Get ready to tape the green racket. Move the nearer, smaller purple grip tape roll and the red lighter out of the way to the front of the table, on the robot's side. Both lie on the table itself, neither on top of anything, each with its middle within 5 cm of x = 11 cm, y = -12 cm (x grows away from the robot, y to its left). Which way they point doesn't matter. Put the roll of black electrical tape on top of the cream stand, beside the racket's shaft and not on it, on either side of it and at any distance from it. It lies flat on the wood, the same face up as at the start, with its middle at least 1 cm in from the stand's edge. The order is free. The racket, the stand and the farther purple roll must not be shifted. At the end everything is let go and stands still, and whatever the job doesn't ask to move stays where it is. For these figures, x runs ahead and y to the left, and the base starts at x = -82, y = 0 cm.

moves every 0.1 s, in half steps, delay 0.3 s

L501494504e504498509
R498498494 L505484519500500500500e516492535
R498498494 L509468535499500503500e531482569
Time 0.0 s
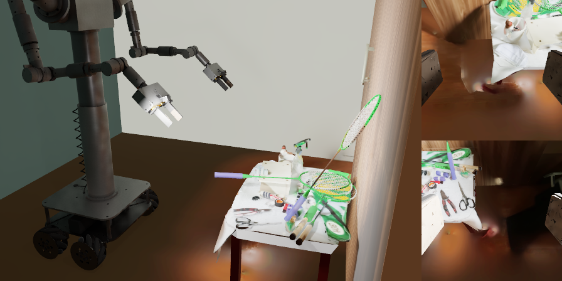C520 R469607595568568473464499407078e331570644 L531619799568568473462500407078e397572860 E500550

R499498496 L503462546500500506500e543468599
R499500496 L488464552502500510500e548452619
L466478556506502515500e549434631
L443498563510502520500e549416636
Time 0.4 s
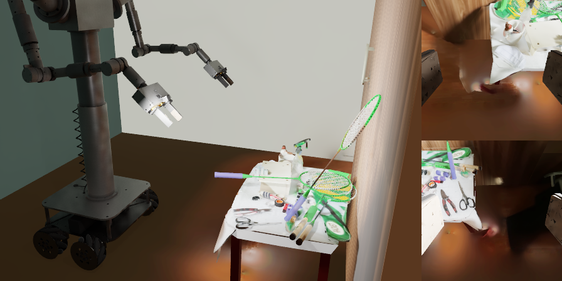C520 R468607595568568473464499407078e331570645 L531613803566569471463496407078e402567871 E500550

L421516572515502527500e544402629
L403532581519500531500e539394616
L397538587521498531500e531394597
L402538590520496529500e523404577
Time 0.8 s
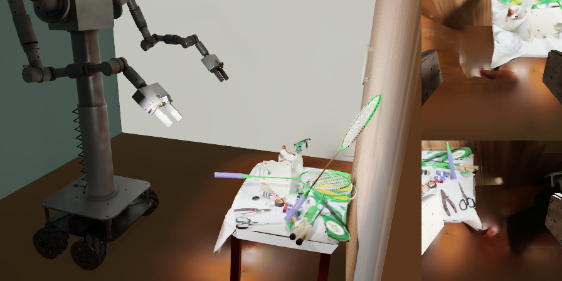C520 R468607595568568473464499407078e331570645 L522611812557577472464494407078e411555893 E500550

L419532579518496523500e517422554
L452518553513498512500e510452531
L482506526506500504500e502480512
L497502510
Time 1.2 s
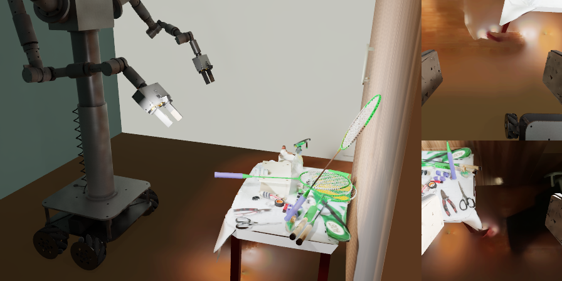C520 R468607595568568473464499407078e331570644 L499618830537592485467498405078e417535912 E500550

L500502506
L502502506
L502502506
L502500506
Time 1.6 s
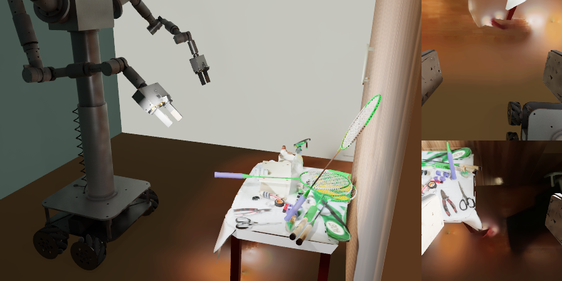C520 R468607595568568473464499407078e331570644 L496619832535593487468498405078e418531915 E500550

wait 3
B505499495
B510499490
B515498488
B518497485
B518496484
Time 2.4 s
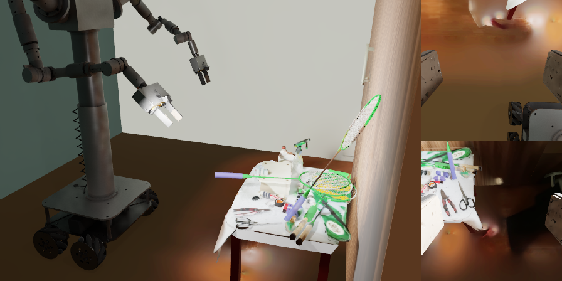C520 R468607594568568472464499407078e331570644 L497619832535593487467499405078e420531914 E500550

B518496484
B518496484
B518497484
B518497484
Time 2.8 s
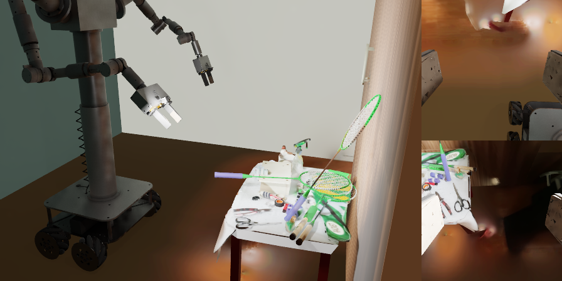C520 R468607588567568470461499408078e332570642 L503620825534593486465499406078e428531910 E500550

B518497484
B518496484
B518496484
B518496484
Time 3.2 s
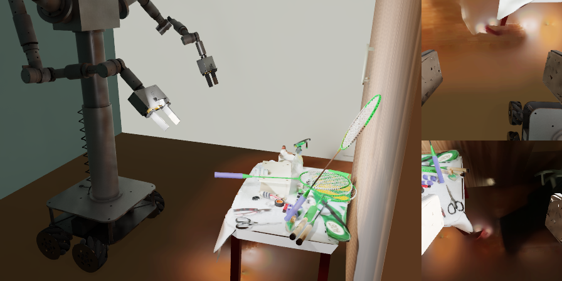C520 R466607581566568468458499409078e332570640 L509620817534593485462499408078e437531904 E500550

B518496484
B518497484
B518497484
B518497484
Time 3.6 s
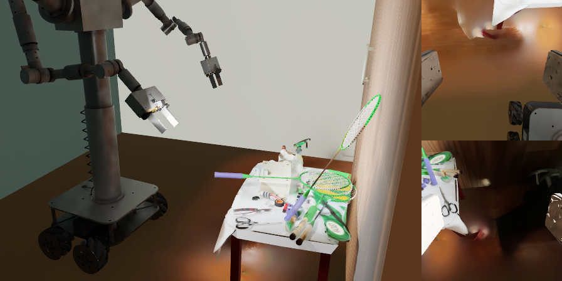C520 R465607575565568466455499411078e333570637 L515620809533593484459499409078e445531899 E500550

B519496484
B519496484
B519496484
B518496484
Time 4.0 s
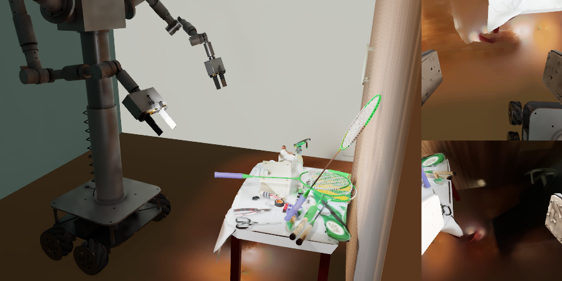C520 R463607568564568464452499412078e333570635 L521620801533593483456499410078e454531893 E500550

B518497484
B518497484
B518497484
B518496484
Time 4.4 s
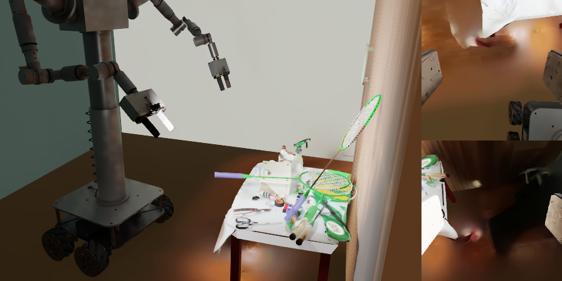C520 R462607562563568462449499414078e334570633 L527620792532593482453499412078e462531886 E500550

B518496485
B518496484
B518497484
B518497484
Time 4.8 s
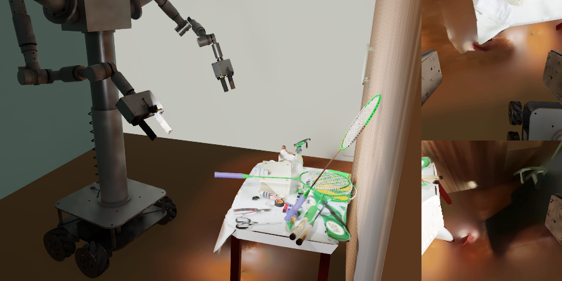C520 R460607555562568460447499415078e334570630 L532620784532593481450499413078e471531880 E500550

B518497484
B519496484
B519496484
B519496484
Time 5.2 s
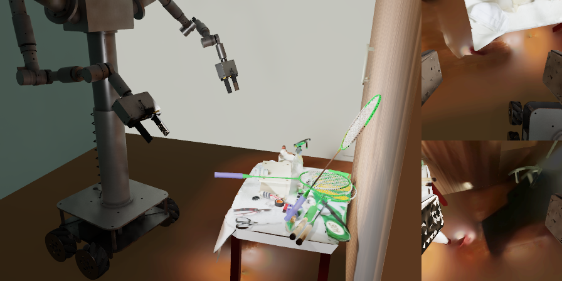C520 R458607549561568458444499417078e334570628 L537620775531593480448499415078e479531873 E500550

B518496484
B518497484
B518497484
B518497484
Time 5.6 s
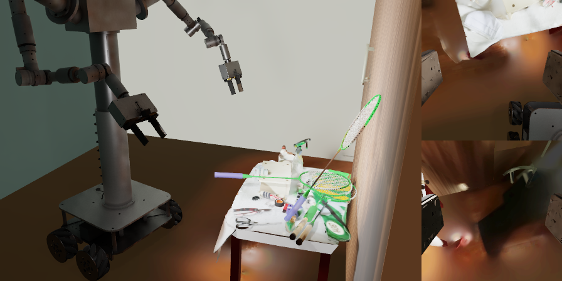C520 R455607543559568456442499419078e335570625 L541620766530593479445499416078e486531866 E500550

B519497484
B518496484
B519496484
B518496484
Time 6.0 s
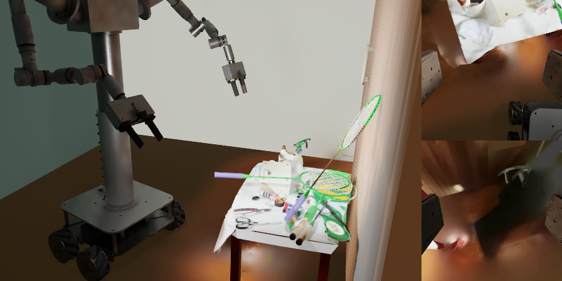C520 R453607537558568454439499421078e335570623 L546620757530593478442499418078e494531858 E500550

B518497484
B518497484
B518497484
B519497484
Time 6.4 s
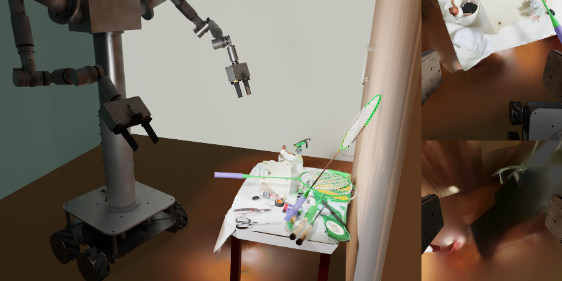C520 R450607530556568453437499423078e335570620 L550620748529593477440499420078e501531851 E500550

B519497484
B519497484
B518496484
B518496484
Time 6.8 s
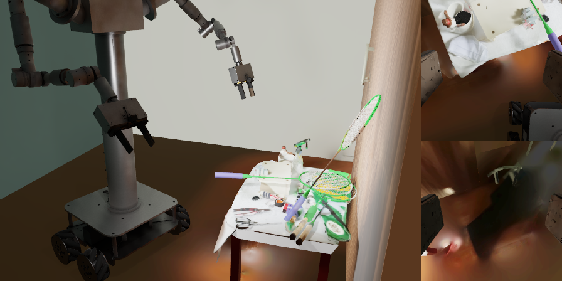C520 R447607524555568451434499425078e335570618 L554620739528593476437499422078e508531843 E500550

B518496484
B518497484
B519497484
B519497484
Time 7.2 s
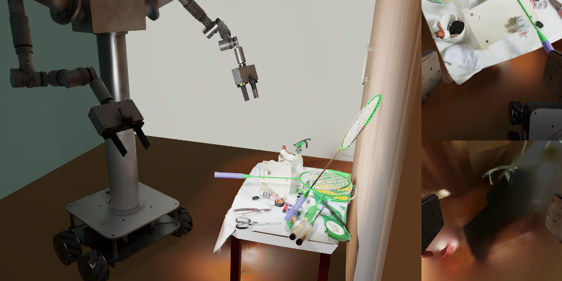C520 R444607518553568449432499427078e334570616 L557620729528593475435499424078e515531835 E500550

B519497484
B519497484
B518497484
B518496484
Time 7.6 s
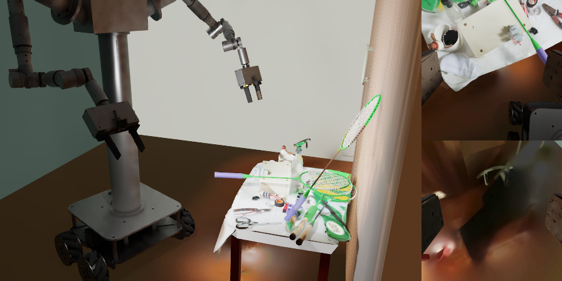C520 R441607513552568448430499429078e334570613 L561620720527593474433499426078e522531827 E500550

B518496484
B518496484
B518497484
B519497484
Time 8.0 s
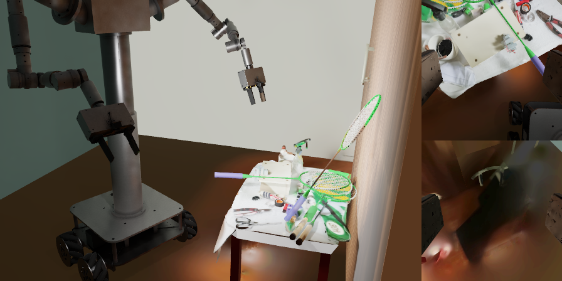C520 R437607507550568446427499431078e334570611 L564620710526593474430499428078e528531819 E500550

B519497485
B519497485
B519497484
B518497484
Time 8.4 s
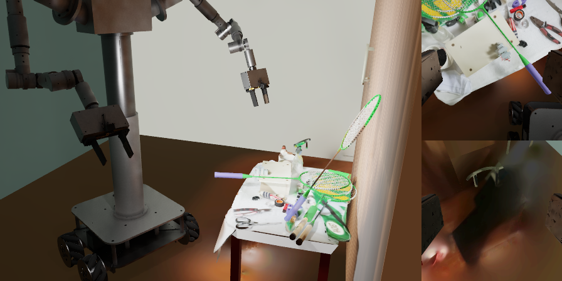C520 R434607501548568444425499433078e334570608 L566620701525593473428499430078e534531810 E500550

B518497484
B518496484
B518496484
B519497484
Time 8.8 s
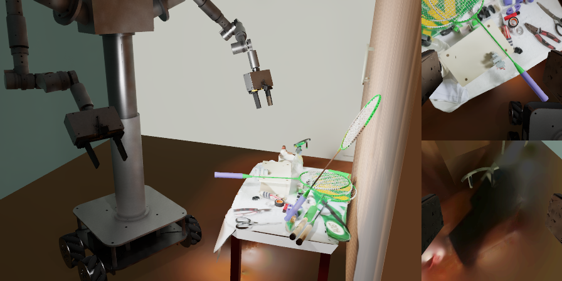C520 R430607496547568443423499436078e333570606 L569620691524593472426499433078e540531801 E500550

B519497484
B519497484
B518497484
B518497484
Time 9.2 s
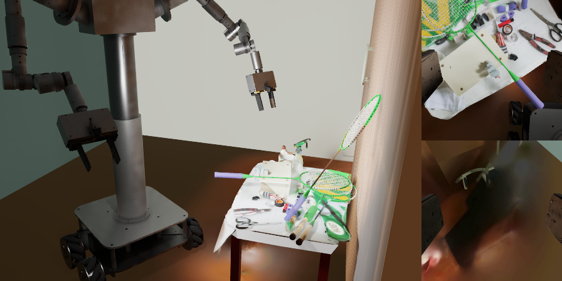C520 R426607491545568442421499438078e333570604 L571620681523593471424499435078e546531792 E500550

B518497484
B518497484
B519497484
B519497484
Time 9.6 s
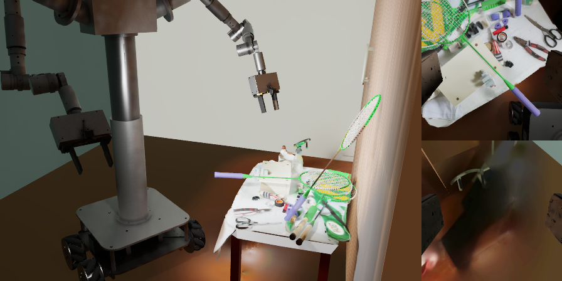C520 R422607485543568440419499441078e332570601 L573620672522593471422499437078e551531783 E500550

B519497484
B519497484
B518496484
B518496484
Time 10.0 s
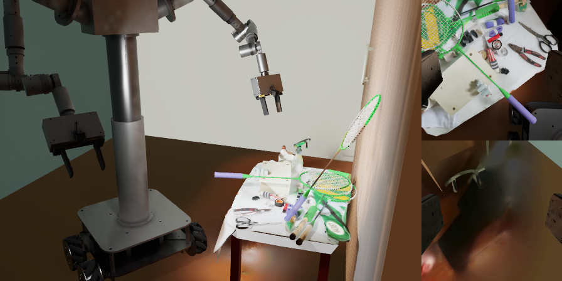C520 R418607480541568439418499443078e332570599 L574620662521593470420499440078e556531774 E500550

B518497484
B519497484
B519497484
B519497484
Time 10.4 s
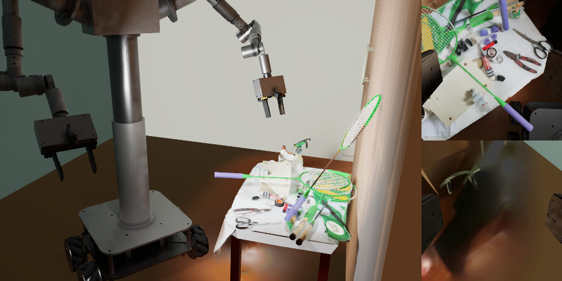C520 R413607475539568438416499446078e331570597 L575620652521593469418499442078e560531765 E500550

B514498488
B509499493
hold
hold
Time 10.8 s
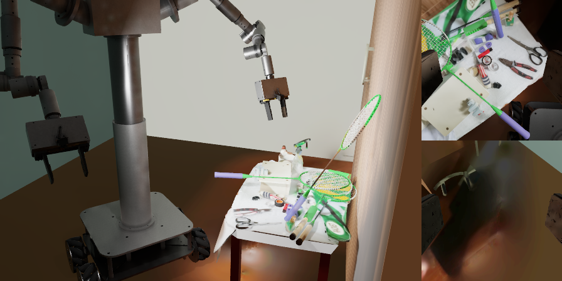C520 R409607471537568436414499449078e330570595 L576620642520593469416499445078e564531756 E500550

hold
hold
hold
R500514500e500514500 L500514500e499516497
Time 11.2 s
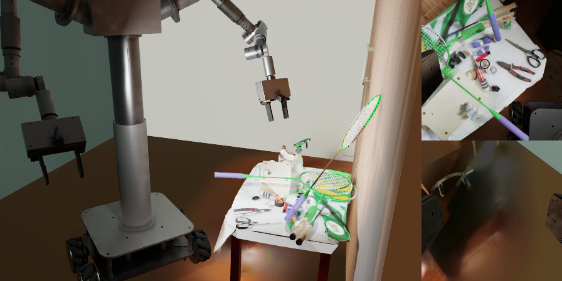C520 R407607470537568436414499449078e330571594 L576620640519593468416499446078e566532753 E500550

R500528500e500528500 L500528500e499530497
R500534500e500536500 L500536500e499536497
R500536500e500536500 L500536500e501536498
R500536500e500536500 L500536500e501536498
R500536500e500534500 L500536500e499536497
R500536500e500534500 L500536500e499536497
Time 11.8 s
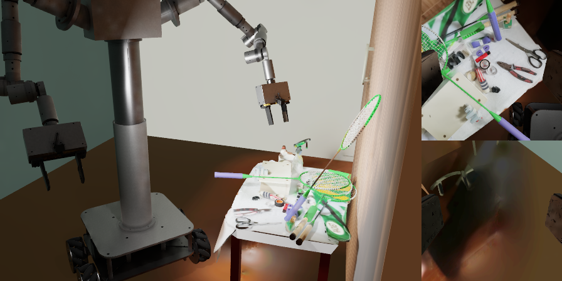C520 R407613470537568436414499449078e330576594 L576625640519593468416499446078e566537753 E500550

R500534500e500536500 L500536500e501536498
R500536500e500536500 L500536500e501538498
R500536500e500536500 L500536500e498538499
R500536500e500536500 L500536500e501536498
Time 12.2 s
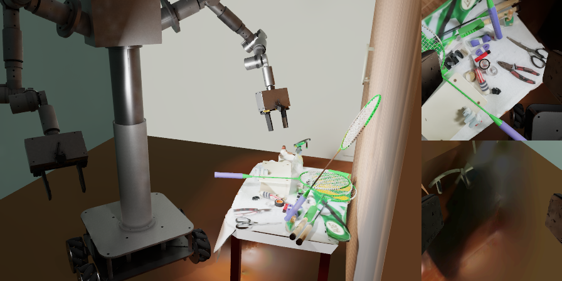C520 R407620470537568436414499449078e330583594 L576632640519593468416499446078e566544753 E500550

R500536500e500536500 L500536500e501536498
R500536500e500534500 L500536500e501536498
R500534500e500534500 L500536500e499536497
R500534500e500536500 L500536500e501536498
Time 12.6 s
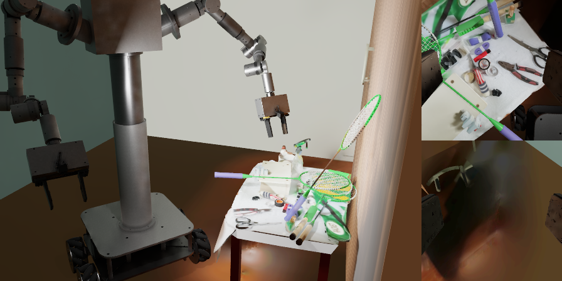C520 R407627470537568436414499449078e330590594 L576639640519593468416499446078e566551753 E500550

R500536500e500536500 L500536500e501538498
R500536500e500536500 L500536500e499538497
R500536500e500534500 L500536500e499536497
R500536500e500536500 L500536500e501536498
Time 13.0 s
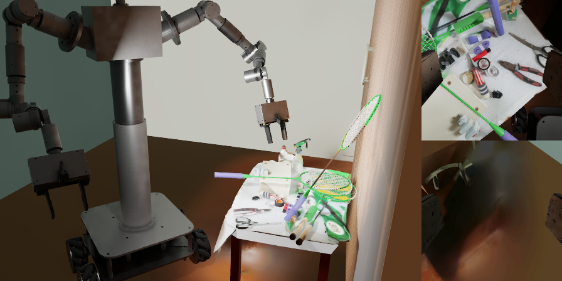C520 R407634470537568436414499449078e330597594 L577646640520593468416499446078e566558753 E500550

R500536500e500536500 L498536499e501536498
R500536500e500536500 L500536500e501536498
R500536500e500536500 L500536500e500536500
R500536500e500536500 L500536500e498538499
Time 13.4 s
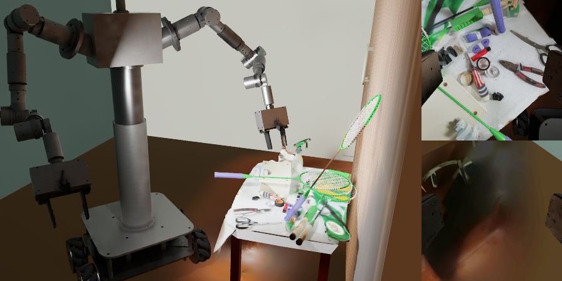C520 R407641470537568436414499449078e330604594 L577653640520593468416499446078e566565753 E500550

R500534500e500534500 L500536500e498536499
R500536500e500534500 L500536500e501536498
R500536500e500536500 L499536502e501536498
R500536500e500536500 L500536500e500536500
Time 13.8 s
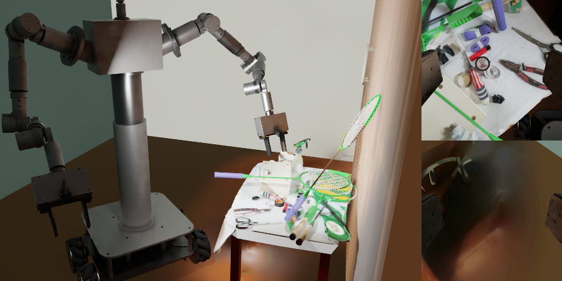C520 R407648470537568436414499449078e330611594 L577660640520593468416499446078e566572753 E500550

R500536500e500536500 L500536500e501536498
R500536500e500536500 L500534500e501536498
R500534500e500536500 L500536500e500536500
R500534500e500534500 L500536500e499536497
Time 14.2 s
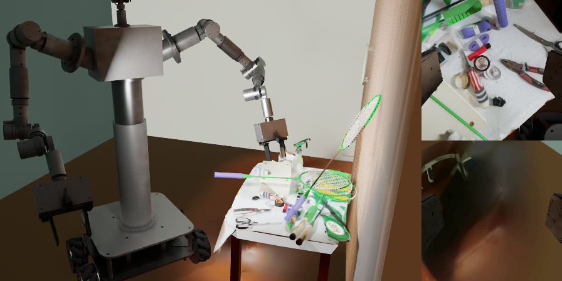C520 R407655470537567436414499449078e330618594 L577667640520593468416499446078e566579753 E500550

R500536500e500536500 L500536500e498536499
R500536500e500536500 L500536500e501536498
R500536500e500536500 L500536500e501536498
R500536500e500536500 L500536500e500536500
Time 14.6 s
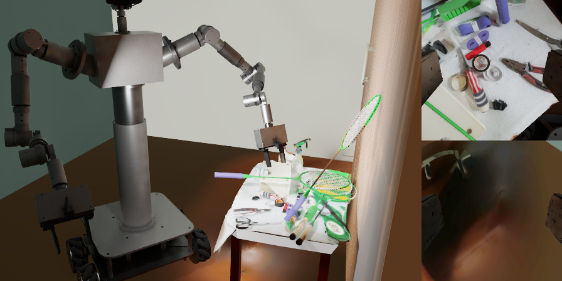C520 R407662470537568436414499449078e330625594 L577674640520593468416499446078e566586753 E500550

R500536500e500536500 L500536500e498538499
R500536500e500536500 L500536500e500536500
R500536500e500536500 L500536500e501536498
R500524500e500524500 L500524500e501524498
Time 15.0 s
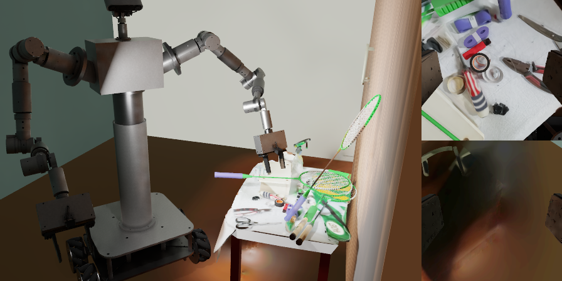C520 R407669470537568436414499449078e330632594 L577681640520593468416499446078e566592753 E500550

R500512500e500510500 L499512502e500512500
R500506500e500506500 L500506500e500506500
R500506500e500508500 L500506500e501508498
R500506500e500510500 L500506500e503508499
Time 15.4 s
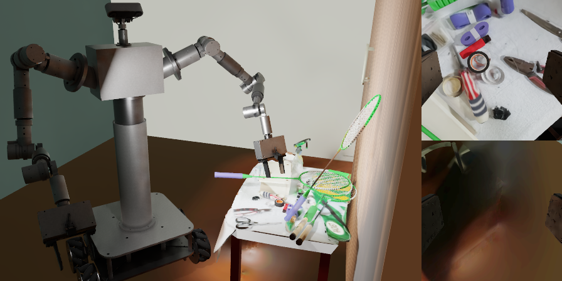C520 R407674470537568436414499449078e330637594 L577686640520593468416499446078e566597753 E500550

R500506500e501512498 L500506500e503508499
R500508500e500508500 L500506500e501508498
R500506500e500506500 L500506500e501506498
R500506500e500508500 L498506499e501508498
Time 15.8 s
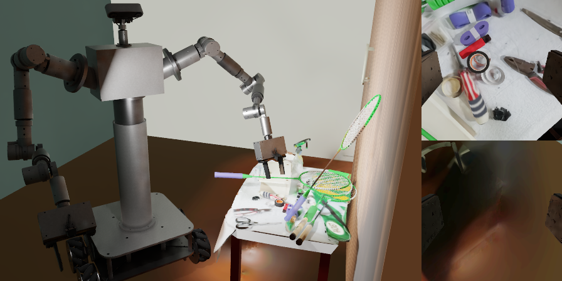C520 R407675470537568436414499449078e330638594 L577687640520593469416499446078e566598753 E500550

R500506500e500510500 L500506500e503508499
R500506500e501512498 L500506500e503508499
R500506500e500510500 L500506500e501508498
R500504500e500506500 L500506500e501506498
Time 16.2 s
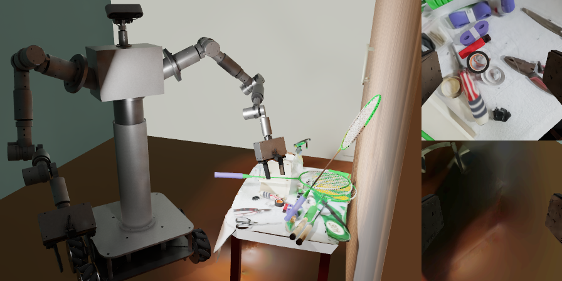C520 R407676470537568436414499449078e330638594 L577688640520593468416499446078e566599753 E500550

R500506500e500508500 L500506500e501508498
R500506500e501510498 L500506500e503508499
R500506500e501512498 L500506500e503510499
R500508500e500510500 L500508500e501510498
